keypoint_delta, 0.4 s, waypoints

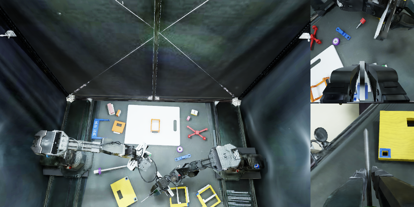R 3 1180 -12, -76 31 -57, -58 6 81, 4. L -15 1103 172, 57 82 -8, -52 29 -80, 9. Camera 1254, 2 91 42, 100 -3 0

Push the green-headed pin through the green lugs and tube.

R522505492443475589464474589 L484553485490505498469521491
